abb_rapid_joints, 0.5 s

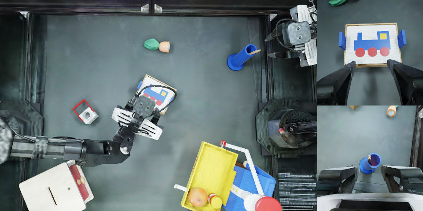R joints -86 -23 34 32 76 -107, 233 -342 196, 2 51 -86, 97 21 15, 36. L joints -8 19 16 -125 -55 74, 75 13 77, 63 -32 -71, -45 -89 0, 54. Camera -7 3 835, 11 -4 -99, -1 -100 4
T_ROB_R: MoveAbsJ [-85.7,-22.8,34.4,31.9,76.4,-106.6], vmax, fine, tool0;
T_ROB_R: g_MoveTo 36.1;
T_ROB_L: MoveAbsJ [-8.3,18.7,15.8,-124.5,-55.3,73.7], vmax, fine, tool0;
T_ROB_L: g_MoveTo 53.6;

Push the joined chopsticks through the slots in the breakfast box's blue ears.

T_ROB_R: g_MoveTo 35.2;
T_ROB_L: MoveAbsJ [-9.2,18.9,16.6,-123.8,-55.1,72.1], vmax, fine, tool0;
T_ROB_L: g_MoveTo 54.3;
